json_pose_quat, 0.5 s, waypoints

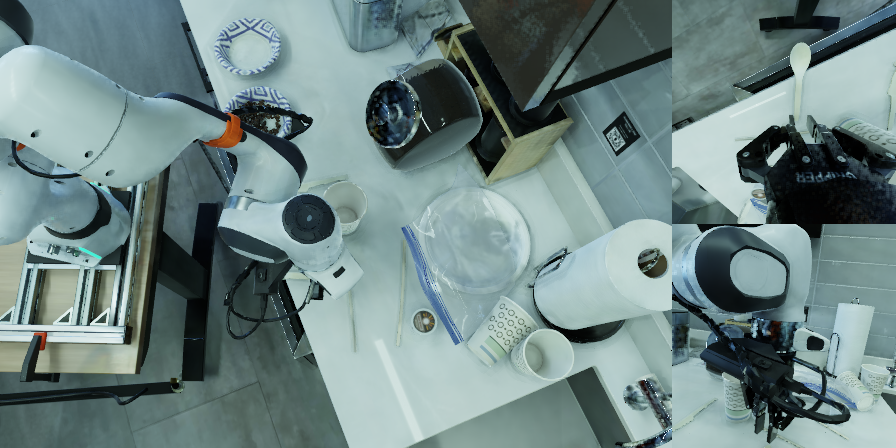R 493 -114 55, 1 0 -100, 3 100 0, 28. Camera 533 -333 1071, -1 30 -95, 100 2 0
{"arm": {"position": [0.493, -0.114, 0.055], "rotation": [0.002, 0.015, 1.000, 0.002], "gripper": 0.028}}

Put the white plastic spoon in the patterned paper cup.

{"arm": {"position": [0.490, -0.113, 0.013], "rotation": [-0.003, 0.010, 1.000, 0.001]}}
